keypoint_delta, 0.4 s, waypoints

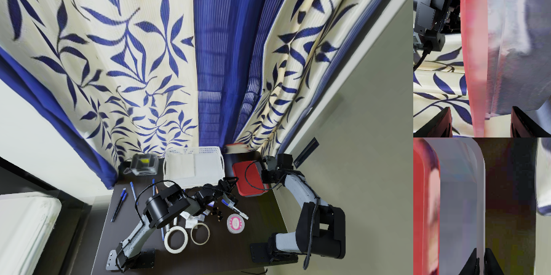R 310 820 395, -17 88 45, 98 12 14, 5. L 149 809 357, 86 3 51, -3 100 -1, 49. Camera 901, 0 78 63, 100 0 0

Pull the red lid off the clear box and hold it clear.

R500500500505501500494500499 L500500499501495498501504498
